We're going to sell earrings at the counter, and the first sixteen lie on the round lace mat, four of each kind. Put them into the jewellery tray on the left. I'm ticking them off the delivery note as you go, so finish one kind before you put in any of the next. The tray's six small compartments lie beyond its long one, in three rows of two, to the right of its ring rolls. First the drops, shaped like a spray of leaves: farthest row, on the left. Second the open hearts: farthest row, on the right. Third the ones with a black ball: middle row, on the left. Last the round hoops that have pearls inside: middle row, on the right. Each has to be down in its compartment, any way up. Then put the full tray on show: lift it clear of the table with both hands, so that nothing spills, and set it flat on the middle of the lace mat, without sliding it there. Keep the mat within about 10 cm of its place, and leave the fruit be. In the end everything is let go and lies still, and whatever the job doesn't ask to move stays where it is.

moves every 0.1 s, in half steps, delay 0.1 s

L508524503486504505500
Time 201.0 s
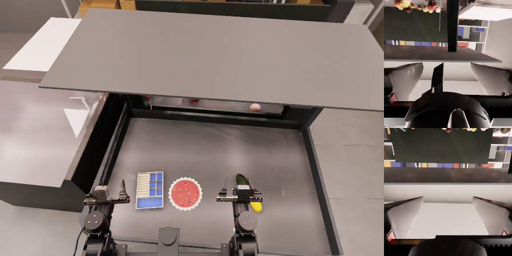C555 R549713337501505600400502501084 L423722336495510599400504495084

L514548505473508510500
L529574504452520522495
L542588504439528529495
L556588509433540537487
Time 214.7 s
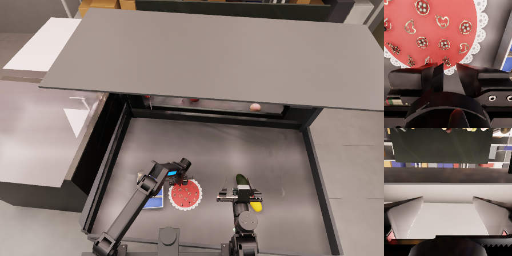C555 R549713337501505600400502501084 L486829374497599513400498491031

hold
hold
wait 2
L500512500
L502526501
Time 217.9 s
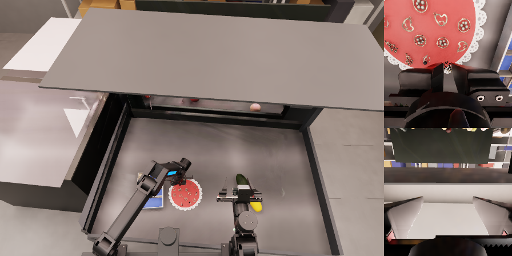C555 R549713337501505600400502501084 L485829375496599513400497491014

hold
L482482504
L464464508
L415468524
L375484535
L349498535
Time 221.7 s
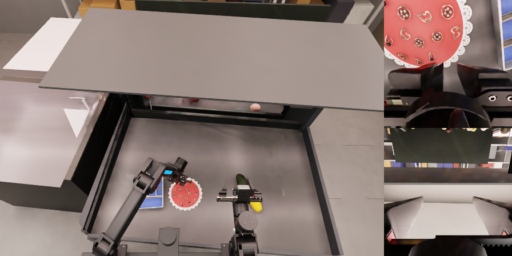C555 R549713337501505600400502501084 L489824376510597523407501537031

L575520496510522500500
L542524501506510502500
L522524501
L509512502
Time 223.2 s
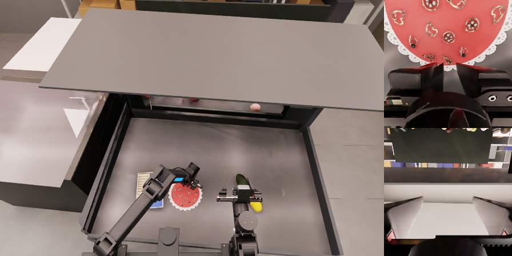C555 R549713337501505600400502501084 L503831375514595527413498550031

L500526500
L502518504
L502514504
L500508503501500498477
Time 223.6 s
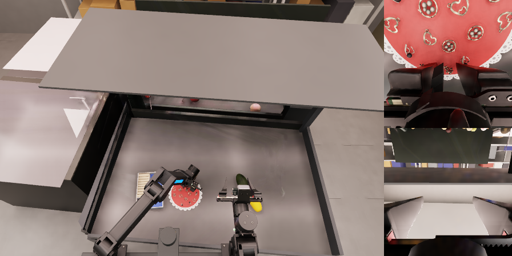C555 R549713337501505600400502501084 L503835375514595527413498550031

L497506500498500499477
L494506498499500502488
L494506495497500500492
L494506495497500500493
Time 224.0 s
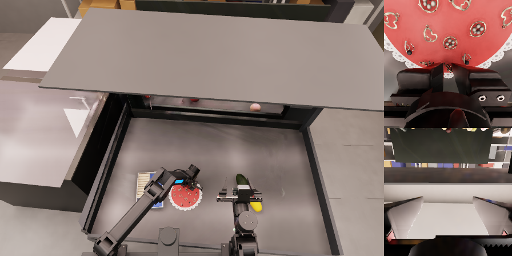C555 R549713337501505600400502501084 L504835376514595527413499550016

L494506495499500502493
L494496495
L495484496
L495468496
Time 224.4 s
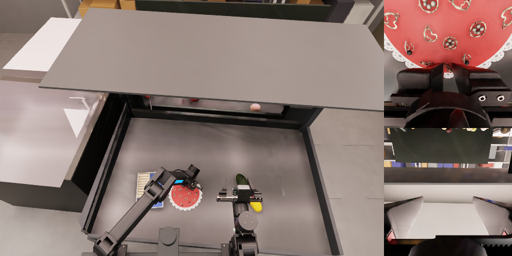C555 R549713337501505600400502501084 L504835375515595527413499550016

L499452502
L507456510
L509470514
L507486508
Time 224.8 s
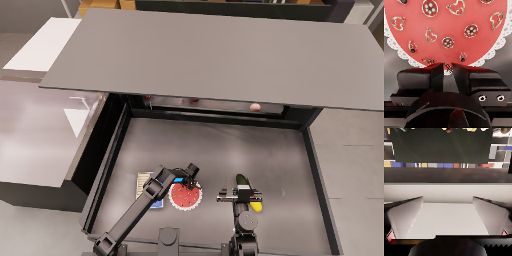C555 R549713337501505600400502501084 L502831374513596526413499550016

L505488506
L506486509
L507488508
L505488506
L505492506
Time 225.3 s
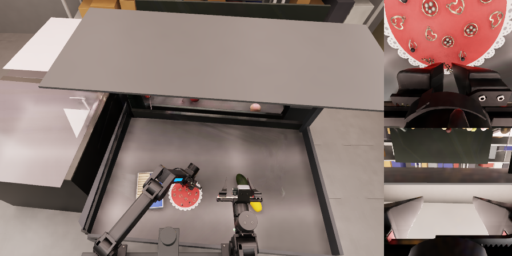C555 R549713337501505600400502501084 L502830375513596526413498550016

L505494504
L503498502
L503498502
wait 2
L486482505
L471466506
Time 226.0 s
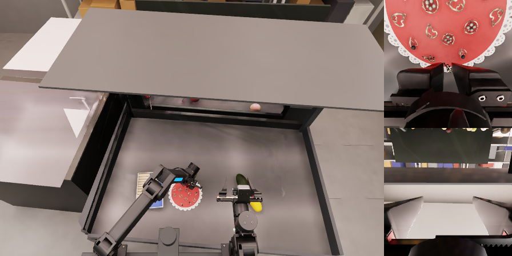C555 R549713337501505600400502501084 L502829375513596526413498550016

L433470517497500500490
L400484521493500502490
L370500521489500504490
L364504519488502506490
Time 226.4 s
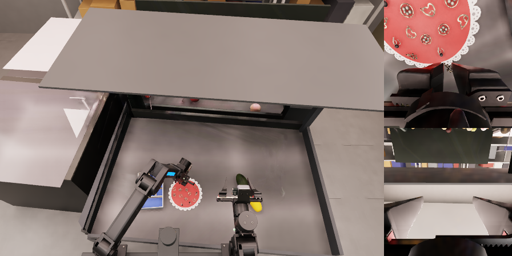C555 R549713337501505600400502501084 L488824379512596525412498548016

L367502519486504505490
L368500517486506505490
L373502513488506503490
L380504511492506501490
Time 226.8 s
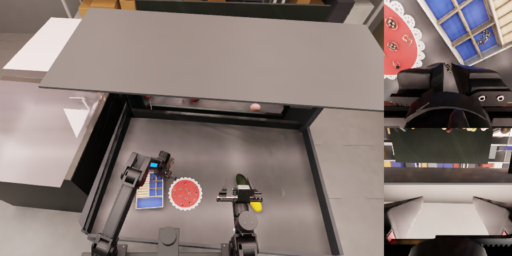C555 R549713337501505600400502501084 L462824384508598519412498548016

L411518506493506500490
L439532502496506499490
L478540493497506498490
L495544484495504496490
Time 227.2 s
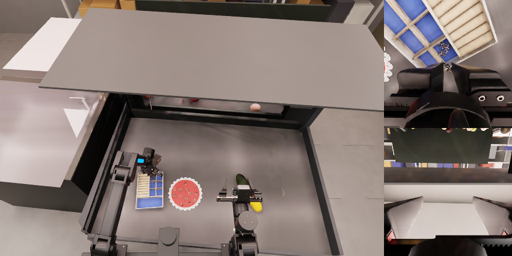C555 R549713337501505600400502501084 L444826388506598518412497548016

L504528488495504496490
L506514492
L504508491
L504510488
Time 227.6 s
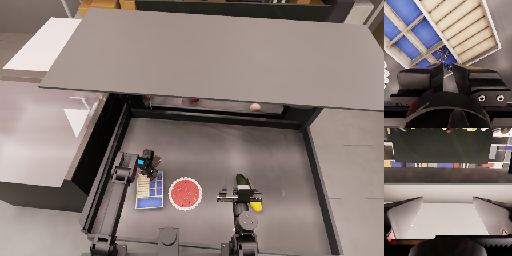C555 R549713337501505600400502501084 L444829387507598517413498549016

L504510488
L502510487
L501508488
L500504493
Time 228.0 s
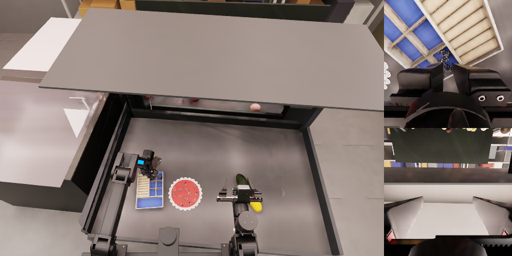C555 R549713337501505600400502501084 L444830387508598516413499550016

L499504494
L500502497
hold
hold
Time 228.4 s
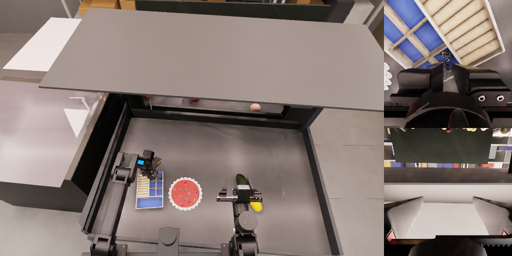C555 R549713337501505600400502501084 L445830386508598515413499550016

hold
hold
L500500500500500500514
L500498500500500500507
L507474498
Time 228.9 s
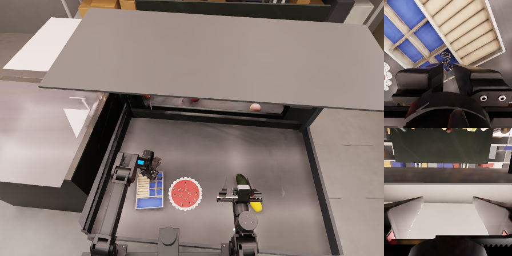C555 R549713337501505600400502501084 L445830386508599515413499550021

L514452495
L562454494504504498500
L608470488507508498500
L641488470505524494516
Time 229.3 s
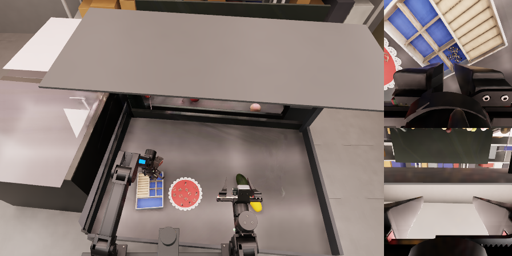C555 R549713337501505600400502501084 L451825384509598515415500552022

L647492467506536492516
L643492474511546488509
L642494476512554487500
L642496473515552486500
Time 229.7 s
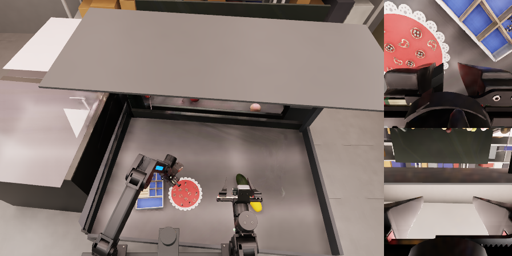C555 R549713337501505600400502501084 L479824377518597515431502572038

L640498469514548488500
L614506477512536491500
L592514483509524492500
L553522492505510496500
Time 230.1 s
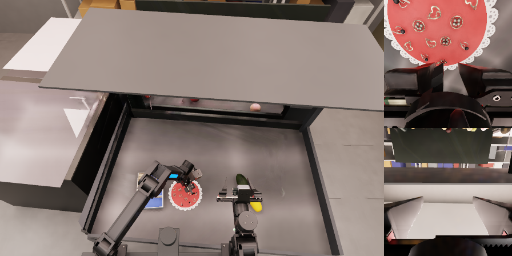C555 R549713337501505600400502501084 L504825371529594514455501589038

L531526498
L515514503
L504504505
L501498506
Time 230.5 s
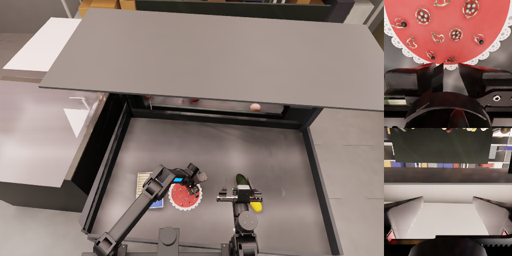C555 R549713337501505600400502501084 L509829369531594514458500591038

L501498506
L502496507
L501498506
L501498506
L502498504
L502498504
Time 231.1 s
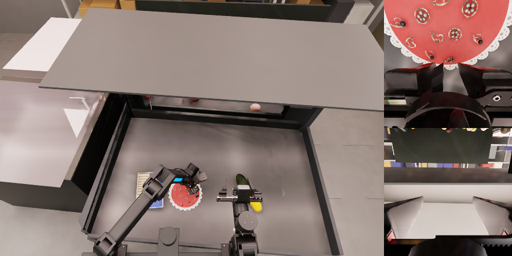C555 R549713337501505600400502501084 L509829370531594515457500590038

hold
hold
hold
hold
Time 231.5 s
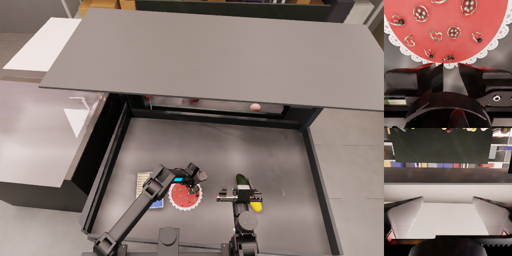C555 R549713337501505600400502501084 L509829370531594515457499590038

L500514497
L500528497
L498534496
L497528498
L502518501
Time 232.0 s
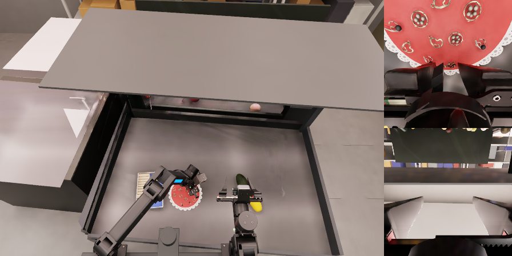C555 R549713337501505600400502501084 L509834369530594515457500590038

L502516504
L500510503500500500470
L498506499500500500470
L496506492497500500483
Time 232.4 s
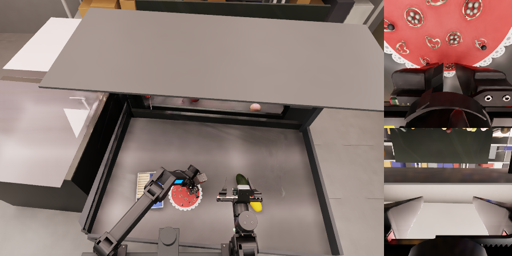C555 R549713337501505600400502501084 L510835371532594516457499590021

L493510490498500503493
L492510491
L490510493
L492508491
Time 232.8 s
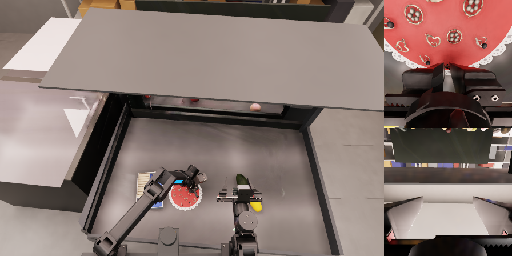C555 R549713337501505600400502501084 L510835371532593516457499590008

L493496492
L493486492
L495468494
L503450502
L515452513504502495500
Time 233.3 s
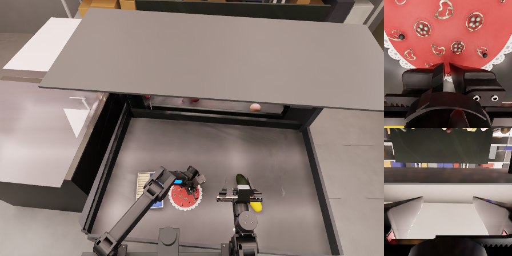C555 R549713337501505600400502501084 L507834368528595513457500590008

L519466519505502494500
L513482512504502495500
L513484510504502495500
L513484510504502495500
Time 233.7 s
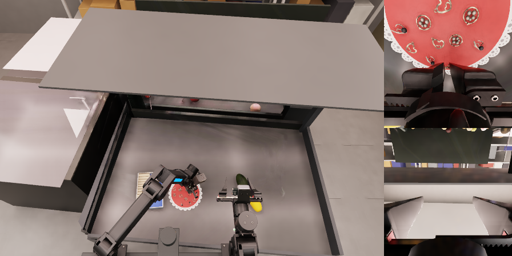C555 R549713337501505600400502501084 L508831368529595514457500590008

L512484511504502495500
L512484511504500495500
L511488508
L506494505
hold
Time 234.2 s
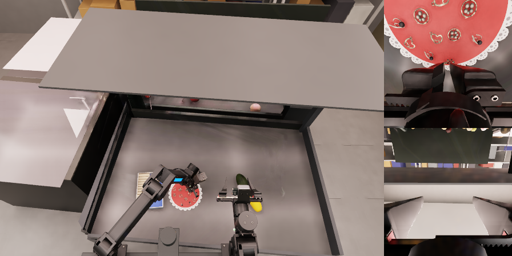C555 R549713337501505600400502501084 L509830370530594515457499590008

hold
hold
L508498503502500494531
L515498506504500491531
L512498504503500492518
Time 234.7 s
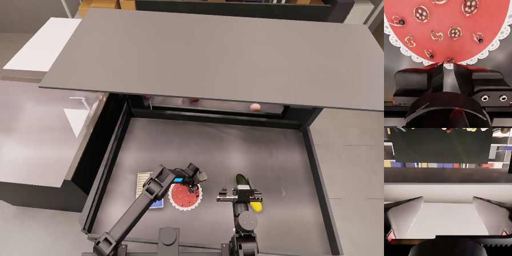C555 R549713337501505600400502501084 L510829370532593516457499590028

L504500501
L500504497
L500502497
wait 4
L498516499
L498530499
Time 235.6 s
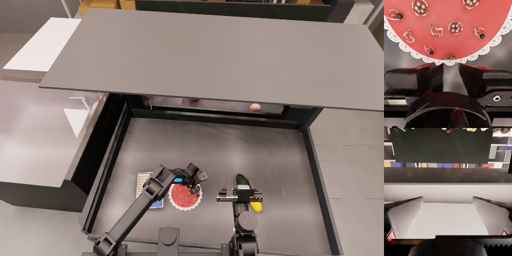C555 R549713337501505600400502501084 L511829371535592517457500590038

L497536498
L495536494
L497526498
L499522502
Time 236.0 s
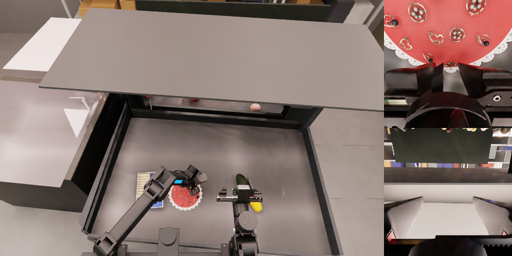C555 R549713337501505600400502501084 L511834370535592517457500590038

L499514502500500500470
L496510499500500500470
L497508498499500502483
L494510495498500503495
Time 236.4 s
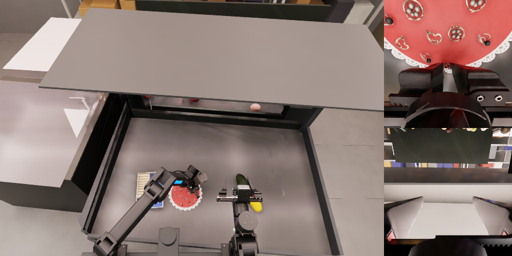C555 R549713337501505600400502501084 L512835371536592517457500590011

L492512494
L492512494
L491510496
L492498494
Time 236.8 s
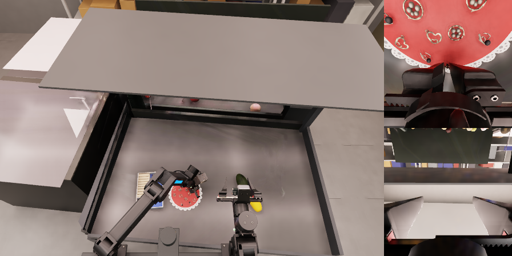C555 R549713337501505600400502501084 L512835371536592517457500590007

L494486495
L494470495
L500452503
L507456510
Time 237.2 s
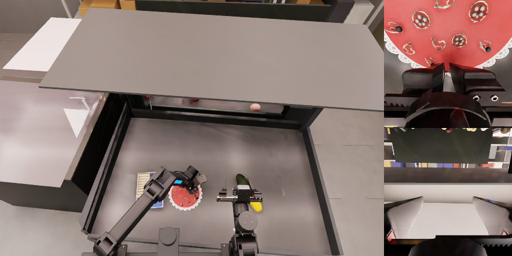C555 R549713337501505600400502501084 L510834369533593515457501590007

L509472514505500496500
L506486509
L505488506
L507486510
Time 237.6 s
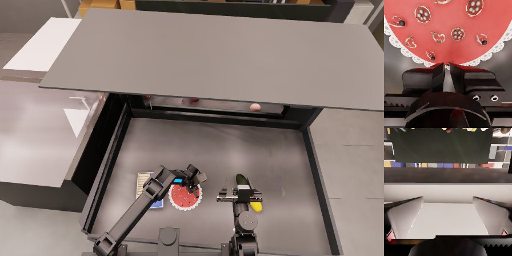C555 R549713337501505600400502501084 L510831369534593515457501590007

L507486510
L507486510
L505490506
L503496502
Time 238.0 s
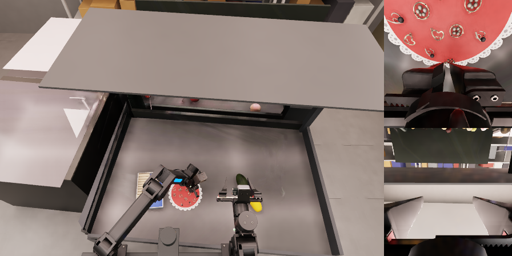C555 R549713337501505600400502501084 L511830370534592516457500590007

hold
hold
hold
L506500499500490500531
L512500501500480500532
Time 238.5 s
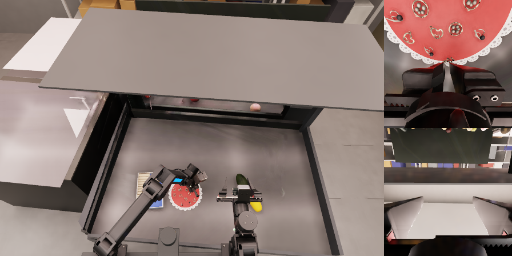C555 R549713337501505600400502501084 L511829370534592517456500590014

L512500501500484500518
L506500502500492500500
L499500504
L498502503
